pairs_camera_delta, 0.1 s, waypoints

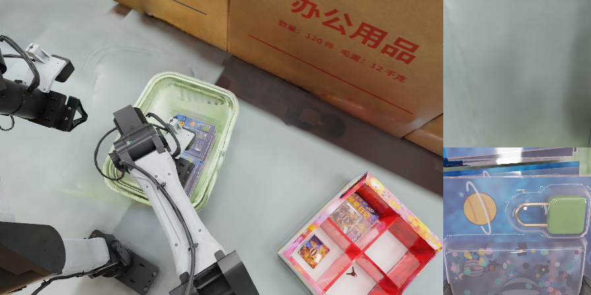R -120 59 689, 6 22 97, 91 39 -15, 67. L -335 -78 607, 11 3 99, 95 30 -12, 82. Camera 783, 0 -34 -94

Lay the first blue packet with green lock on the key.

R: position x=+11 y=-14 z=-74 rotation rx=+5.0 ry=+2.7 rz=+8.8 grip=-11 | L: position x=+1 y=+0 z=+0 rotation rx=-0.2 ry=+0.2 rz=+0.2 grip=+1
